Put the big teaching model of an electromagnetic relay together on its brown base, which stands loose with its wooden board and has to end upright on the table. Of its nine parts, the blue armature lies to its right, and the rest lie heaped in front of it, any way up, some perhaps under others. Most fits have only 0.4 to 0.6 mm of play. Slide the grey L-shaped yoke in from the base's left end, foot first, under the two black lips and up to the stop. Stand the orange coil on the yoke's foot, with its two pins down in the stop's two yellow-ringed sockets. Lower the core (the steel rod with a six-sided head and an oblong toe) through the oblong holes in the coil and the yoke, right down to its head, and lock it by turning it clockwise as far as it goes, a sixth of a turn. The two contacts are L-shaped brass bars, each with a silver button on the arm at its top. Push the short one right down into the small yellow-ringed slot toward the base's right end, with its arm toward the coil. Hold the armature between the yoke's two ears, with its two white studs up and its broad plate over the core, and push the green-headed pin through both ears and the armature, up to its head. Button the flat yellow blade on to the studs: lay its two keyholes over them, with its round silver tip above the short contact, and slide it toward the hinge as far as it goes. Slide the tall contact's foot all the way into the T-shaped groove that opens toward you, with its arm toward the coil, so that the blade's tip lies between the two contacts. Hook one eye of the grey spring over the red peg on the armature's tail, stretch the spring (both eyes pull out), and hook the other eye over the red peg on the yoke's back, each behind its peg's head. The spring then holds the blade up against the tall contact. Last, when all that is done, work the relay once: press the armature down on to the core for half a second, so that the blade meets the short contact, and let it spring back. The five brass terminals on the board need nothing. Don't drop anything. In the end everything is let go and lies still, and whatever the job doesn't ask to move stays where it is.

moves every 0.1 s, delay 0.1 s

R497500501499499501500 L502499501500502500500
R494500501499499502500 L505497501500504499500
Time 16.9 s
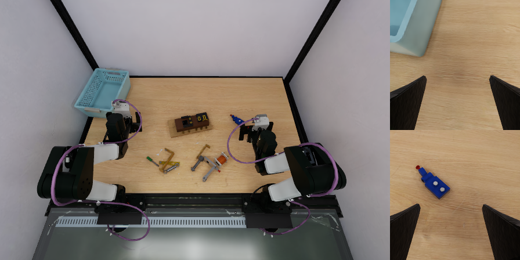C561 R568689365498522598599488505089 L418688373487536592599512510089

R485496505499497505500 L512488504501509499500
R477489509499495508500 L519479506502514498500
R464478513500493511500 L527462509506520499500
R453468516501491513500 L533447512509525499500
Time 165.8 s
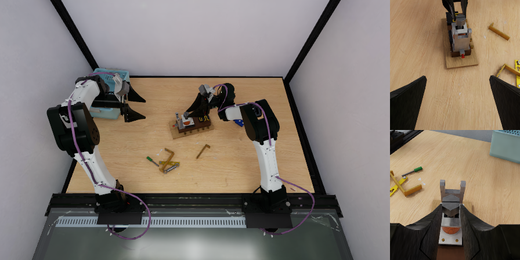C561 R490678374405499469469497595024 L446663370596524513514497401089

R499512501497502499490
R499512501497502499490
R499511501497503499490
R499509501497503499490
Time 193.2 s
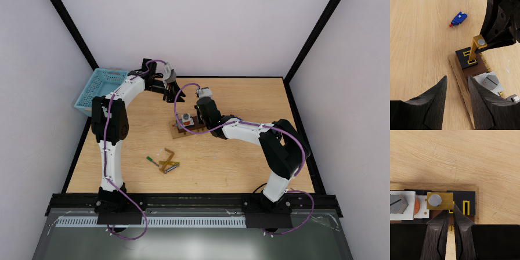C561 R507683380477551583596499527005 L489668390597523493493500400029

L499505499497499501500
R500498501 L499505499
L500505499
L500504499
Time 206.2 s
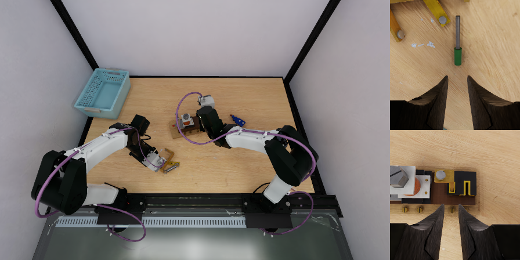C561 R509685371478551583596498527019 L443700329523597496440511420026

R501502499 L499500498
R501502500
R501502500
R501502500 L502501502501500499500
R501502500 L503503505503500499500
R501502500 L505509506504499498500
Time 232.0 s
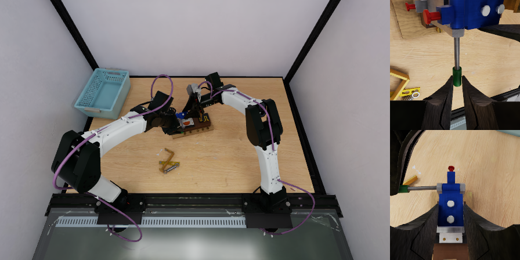C561 R485678373407526475474500597034 L485681354538583541583449524011

L498499503
L499498502499502498490
L498499501
L497500501499502500490
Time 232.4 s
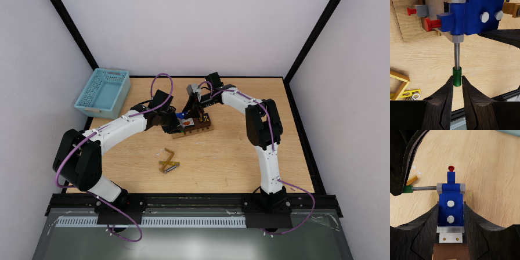C561 R485678373407526475474500597034 L485681355538583541583449524011

L496501502
L495501502499501502490
L496500502498501501490
L497500502
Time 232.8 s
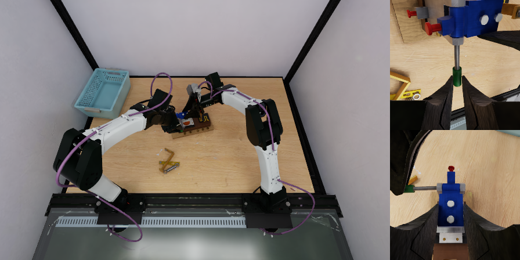C561 R485678373407526475474500597034 L485681356539583541583449524011

L497500501
L498500500
L498500499
L498500499
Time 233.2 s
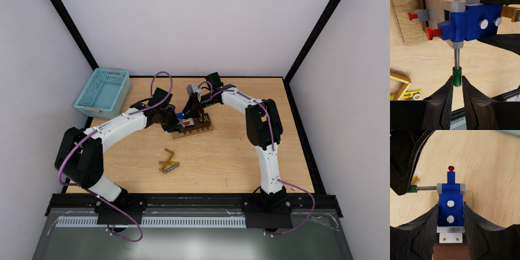C561 R485678373407526475474500596034 L484681356538583540583450524011

L498500499
L498500499
L498500499
L498500499
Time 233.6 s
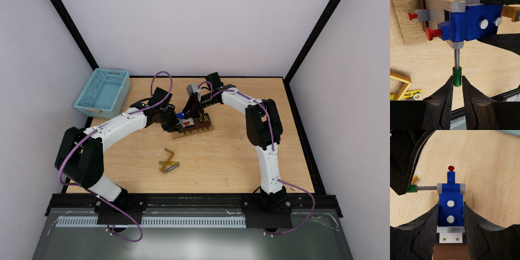C561 R485678373407526475474500596034 L484681356539583540583450524011

hold
hold
hold
hold
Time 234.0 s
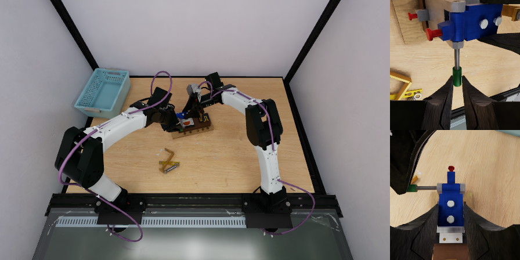C561 R485678373407526475474500596034 L484681356539583539583450524011

L499500501
L499500502
L499499505500500499490
L499499508
L498500510
L497500511
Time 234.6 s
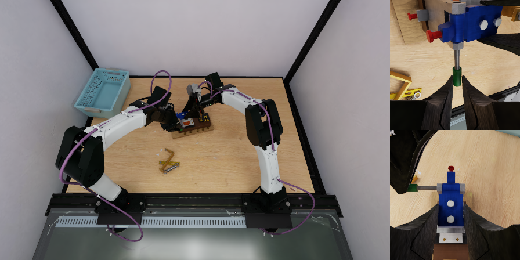C561 R485678373407526475474500596034 L484681357540583538583449524011

L496501510501500501490
L495501510
L497501510
L498500509
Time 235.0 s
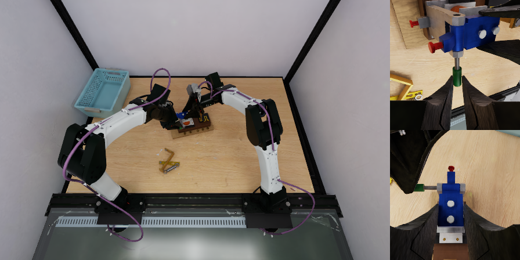C561 R485678373407526475474500596034 L483681359540584537583449524011

L500500507501499500490
L501499506502500499490
L500500506
L499500506502499500490
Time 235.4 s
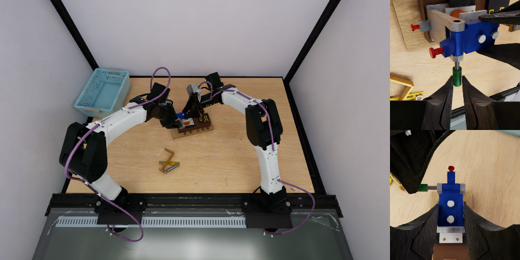C561 R485678373407526475474500596034 L483681360540584537583450524011

L498501507
L497501507501498501490
L498501507
L499500507502498500490
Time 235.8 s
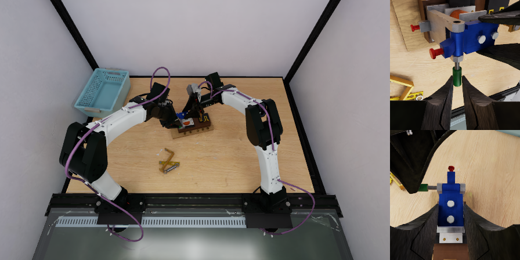C561 R485678373407526475474500596034 L483681360541584537583449523011

L499500507
L499500507
L499500507
L499500507
L499500507
L499500506
L499500506
L499500506
L499500505
L500500504
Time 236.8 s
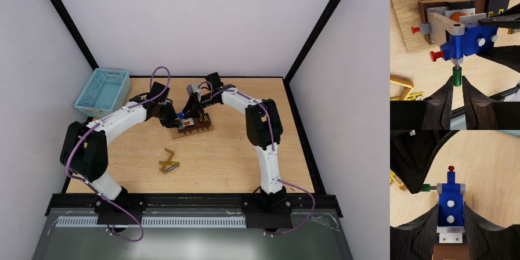C561 R485678373407526475474500596034 L483681361540584537583449524011

L500500502
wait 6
L499500501500500500490
L499500502
L499500504
L498500505
L498500506
L498500508
L498499509
L497499510
L497499510
L497499510
L497499510
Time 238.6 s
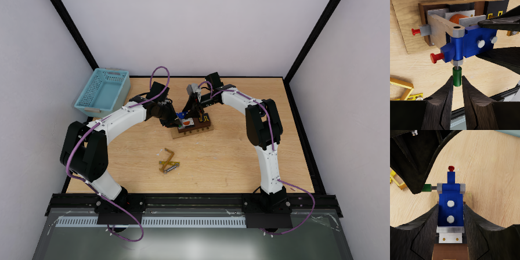C561 R485678374407525475474500597034 L483681362541583537583449524011

L497499510
L498499508
L499499504
hold
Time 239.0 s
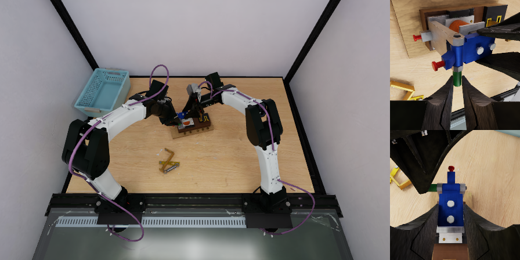C561 R485678374407525475474500597034 L482681364541583537583449524011

hold
hold
R500500500500500500516 L500500500500500500516
R500500500500500500516 L500500500500500500516
R504500500500500500514 L499499498499500500514
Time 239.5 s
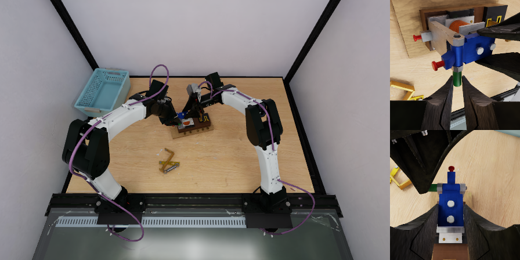C561 R485678373407526475474500597041 L481681365540583539582449524018

R507500500499500500500 L502498486496503500500
R513498500 L504494476494505499500
R518495499499499500500 L502489472493505499500
R524490502 L500483471494505499500
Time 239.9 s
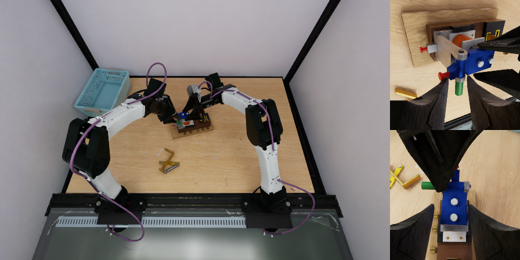C561 R486679372407526474474502596048 L479681369538582543582449525025

R528484505 L499478471494505499500
R526484507 L500477472495505498500
R522487506501499502500 L502480474496506498500
R515492504 L503487473495506498500
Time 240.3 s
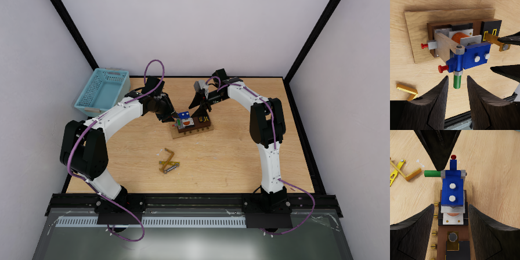C561 R494675376407527475475501597048 L478677368537582544582449526025

R509495502501499502500 L504493472494506499500
R504495501 L505495470495509500500
R501496501501499503500 L505494467496511502500
R500496501501499503500 L504496457499518506500
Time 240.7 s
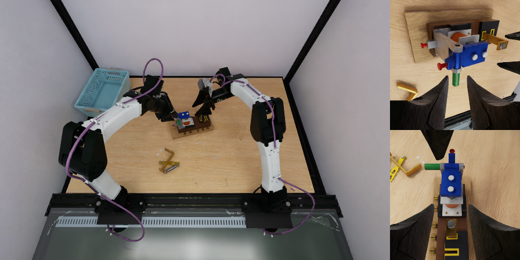C561 R498674377407528475475502597048 L478676368537582544582449525025

R499495501501499503500 L503497447501523509500
R499495501501499503500 L499506432500529513500
R499495501501499503500 L496518419497533517500
R499496501 L488532411493535521496
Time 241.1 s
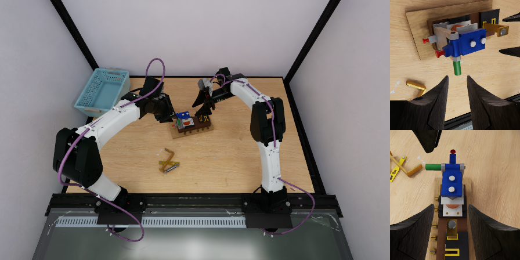C561 R498674376407527475474501597048 L477673362537581546588454510025

R500498501 L482541408491536524500
L473545406488538526495
L467545405487539527500
L466542412488538524500
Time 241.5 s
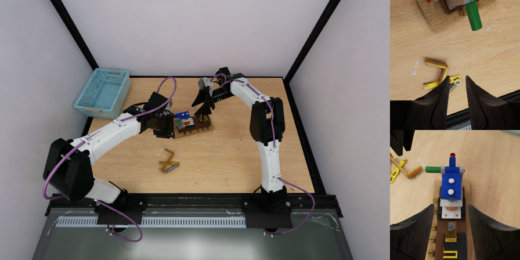C561 R497673377407525474473500596048 L474683344530588535595474483021

L466540419489536522500
L474536434489528516500
L481533448490521511500
L486526459489514507500
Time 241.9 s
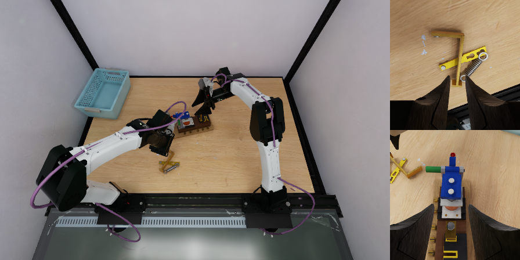C561 R497673377407525474473500596048 L467693328521595525591491459020

L490521465490510505500
L493514469490508503500
L494512470490507503500
L493511469490506503500
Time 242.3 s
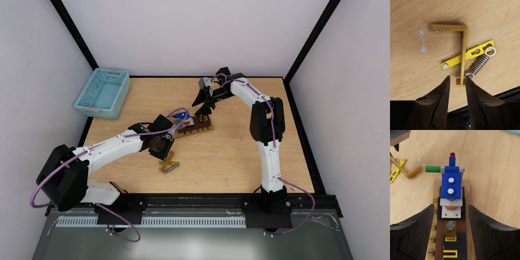C561 R497673377407525474473500596048 L465696326520595524589493454020

L493511468489506503500
L493511468489506503500
L493511468489506503500
L493509471490505503500
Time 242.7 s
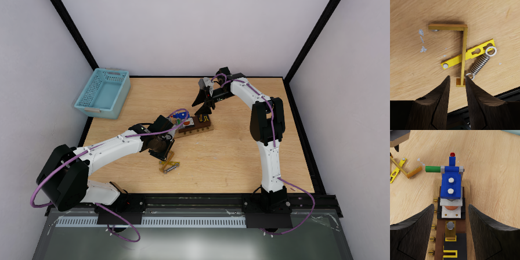C561 R497673377407525474473500596048 L465697325519596523588493453020

L495505477492504502500
L497501485494502501500
L498499492497501500500
L499498496
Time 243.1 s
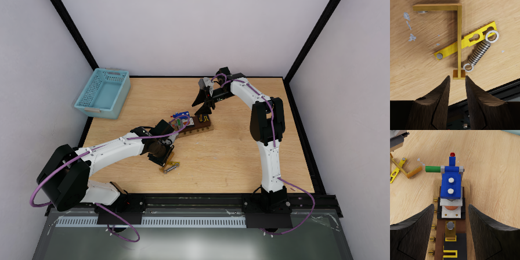C561 R497673377407525474473500596048 L463700319517597515587492451020

L500498499
hold
hold
hold
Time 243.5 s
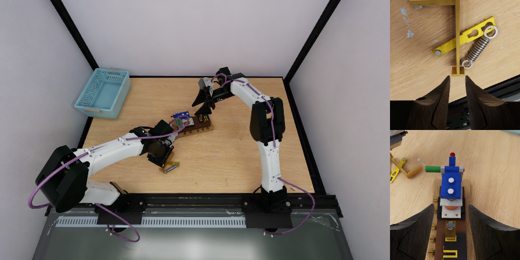C561 R497673377407525474473500596048 L463699318518597514586491450020

hold
L502502503
L504504504501500499500
L507510507502500498500
L509516509502500498500
L509521508
L508523507
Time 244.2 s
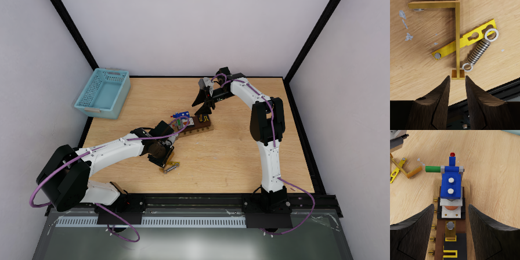C561 R497673377407525474473500596048 L464701319518597514586491450020

L507519506501500499500
L506515506500500499500
L506510506
L505507504
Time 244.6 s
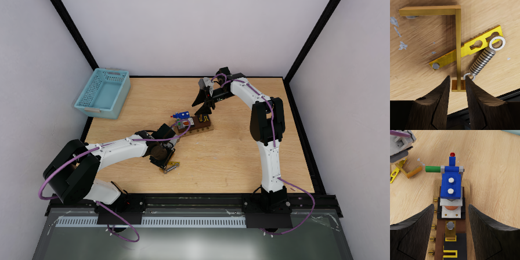C561 R497673377407525474473500596048 L464706318517598513586492450020

L504505504
L503504503
L503503503
L503503503
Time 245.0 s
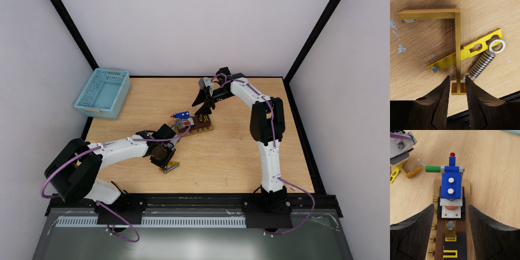C561 R497673377407525474473500596048 L464707319518598513586491450020

L503503503
L503503503
L502503502500500500479
L501501502500500500479
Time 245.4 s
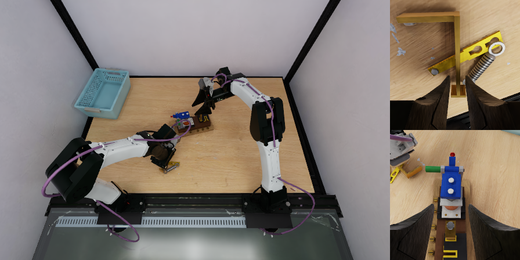C561 R497673377407525474473500596048 L465708319518597513586491450016

L501500501500500500488
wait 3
L500498500
L499497500
L496489497
L493482494499499501496
L494472495
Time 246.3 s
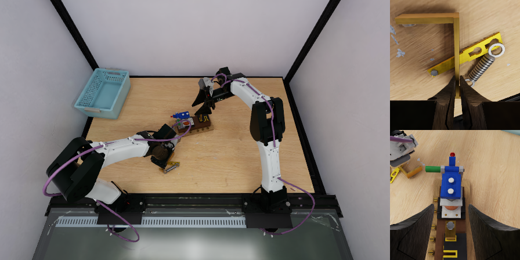C561 R497673377407525474473500596048 L465708319518598513586491450005

L496463498499499501496
L503464505501499499496
L507468510503499498496
L504479506502499498496
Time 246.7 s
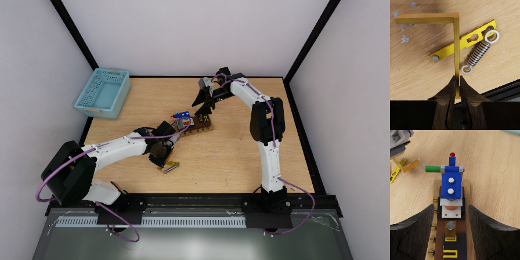C561 R497673377407525474473500596048 L464702318517598511586491450005

L501485503
L500487502
L501488503
L502487504503500498496
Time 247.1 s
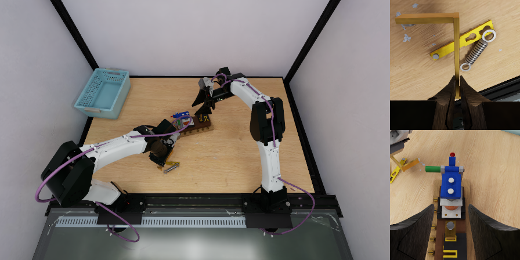C561 R497673377407525474473500596048 L464700319516598511586491450005

L503488504503500498496
L502491504
L501496502
hold
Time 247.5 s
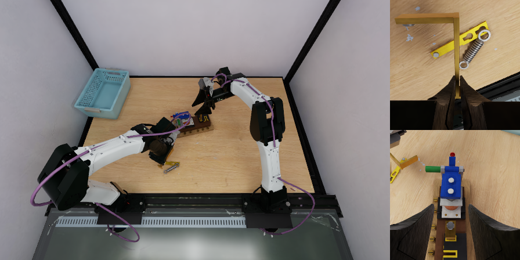C561 R497673377407525474473500596048 L465697320519597514586491450005

L499502500
L499502500
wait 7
L497501505501500500496
L495500510503501498496
L482502521504498498496
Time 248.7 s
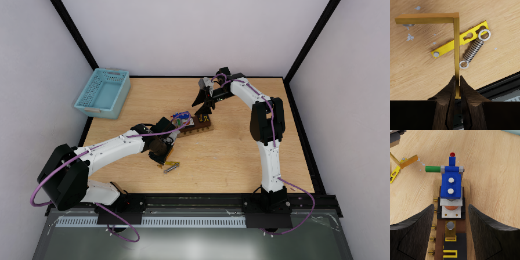C561 R497673377407525474473500596048 L465697320518597514586491450005

L471505529506497498496
L462512525503494499496
L459519516500494501496
L472523505498497501496
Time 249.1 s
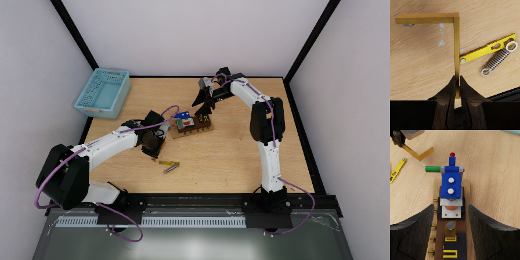C561 R497673377407525474473500596048 L457697328517597519590492457005

L484525500497499500496
L495525496497501499496
L500523494498502499496
L502516494498502499496
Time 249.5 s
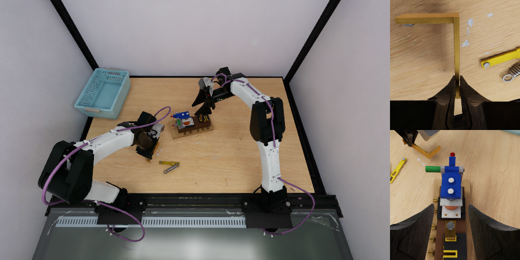C561 R497673377407525474473500596048 L449704329514598517592494462005

L502512495
L502508496
L501507495
L501507494
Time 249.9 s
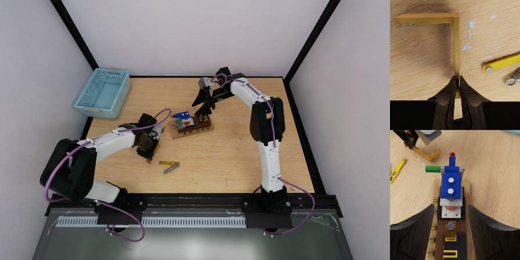C561 R497673377407525474473500596048 L449706329514598517592494462005

L501506493498502499496
L501506493498502499496
L501506493498502499496
L501505494498502499514
